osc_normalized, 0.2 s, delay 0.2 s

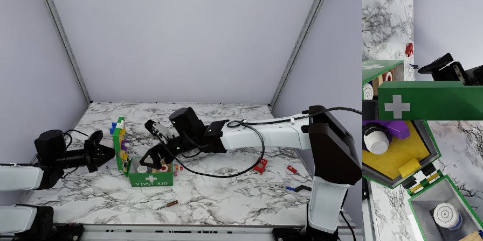R 206 98 161, 7 83 -56, 84 -35 -41, 95. L 222 225 155, 31 -94 -12, 0 -13 99, 5. Camera -175 -1 643, 76 0 -65, 1 -100 1

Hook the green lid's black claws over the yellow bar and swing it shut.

[0.000, 0.000, 0.000, 0.000, 0.000, 0.000, -1.00, 0.001, 0.001, -0.003, 0.000, 0.000, 0.000, 1.00]
